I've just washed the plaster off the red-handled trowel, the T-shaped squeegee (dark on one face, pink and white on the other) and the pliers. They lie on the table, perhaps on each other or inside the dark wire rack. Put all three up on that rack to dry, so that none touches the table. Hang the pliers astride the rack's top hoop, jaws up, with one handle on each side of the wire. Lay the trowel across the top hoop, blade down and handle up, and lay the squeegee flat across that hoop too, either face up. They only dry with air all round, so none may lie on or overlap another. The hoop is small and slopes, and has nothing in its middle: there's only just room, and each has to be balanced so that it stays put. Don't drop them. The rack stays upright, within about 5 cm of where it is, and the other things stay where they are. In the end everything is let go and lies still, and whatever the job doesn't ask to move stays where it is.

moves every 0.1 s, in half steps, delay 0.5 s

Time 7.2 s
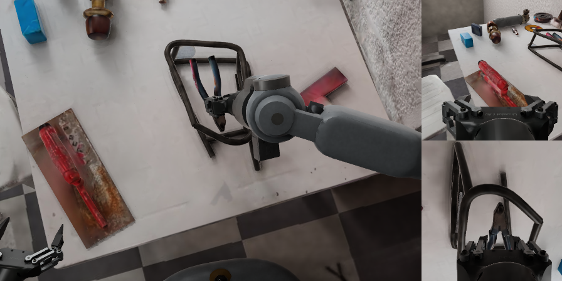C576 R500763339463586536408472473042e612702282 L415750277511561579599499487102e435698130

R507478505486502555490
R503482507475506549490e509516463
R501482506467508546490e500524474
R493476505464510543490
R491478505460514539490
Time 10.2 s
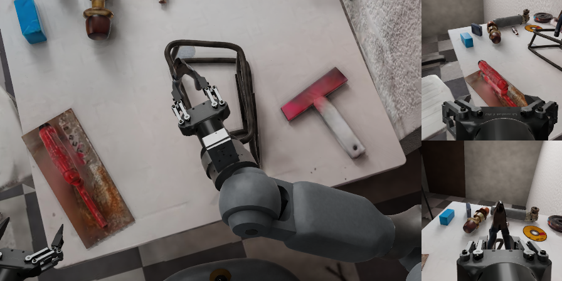C576 R485730339466542584591491541042e593733259 L415750277511561579599499487102e435698130

R500490502
R500490502
R500492502
R500492502
R500490502
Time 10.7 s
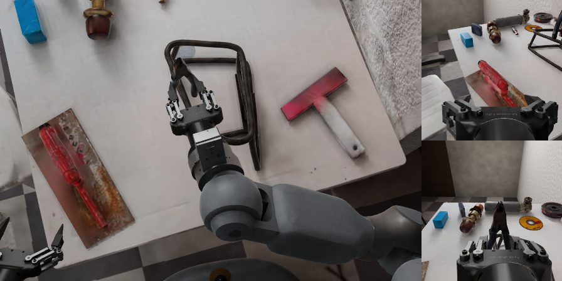C576 R484732338474546585596500529042e585736259 L415750277511561579599499487102e435698130

R500490502
R500492502
R500492502
R500490502
R500490502
R500492502
R500492502
R500490502
R500490502
R500492502
R500492502
R500490502
R500490502
R500492502
R500492502
R500490502
R500490502
R500504500506504503490
R500516500512506504490
R499542496506504501490
R500554498
R500554500e519496493
R502556500
R502550500
R502546502
R502534502
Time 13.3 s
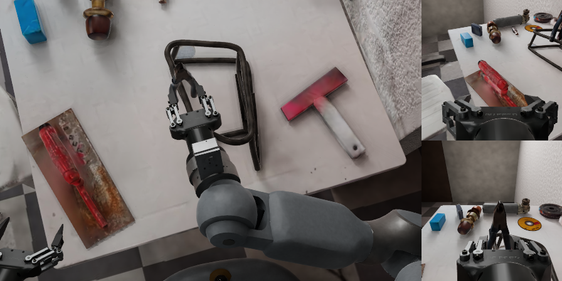C576 R484737338476541588596500527042e587736257 L415750277511561579599499487102e435698130

R502528500e505506480
R502518502e503506482
R502514502
R499506504
R500506502
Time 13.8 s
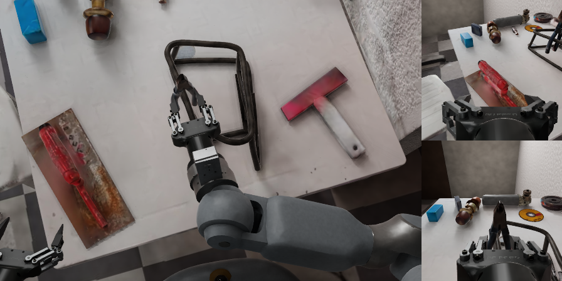C576 R484750338476542588596500526042e590736255 L415750277511561579599499487102e435698130

hold
hold
hold
hold
hold
